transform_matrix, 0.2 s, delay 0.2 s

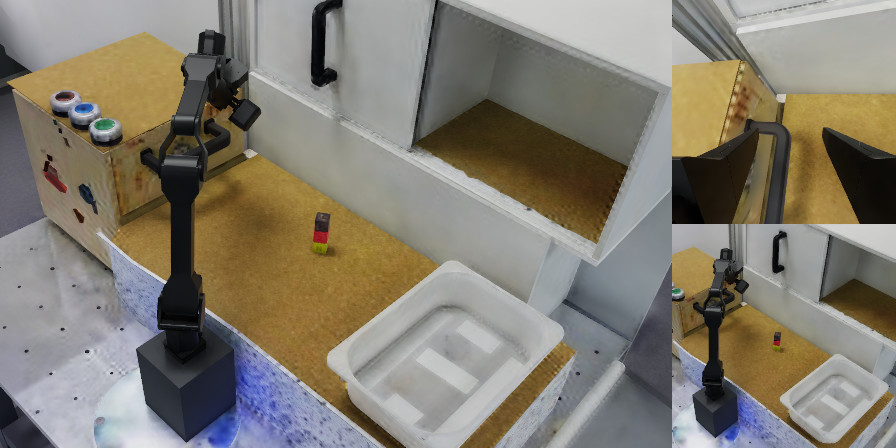R 404 306 262, 59 29 -75, 14 -95 -27, 59. Camera -565 -838 1184, 59 48 -65, 67 -74 6
matrix: 0.794 0.137 0.592 0.404 -0.056 -0.954 0.295 0.306 0.605 -0.267 -0.750 0.262; gripper: 0.059

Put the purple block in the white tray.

matrix: 0.698 -0.639 0.323 0.436 -0.621 -0.765 -0.170 0.092 0.356 -0.082 -0.931 0.155
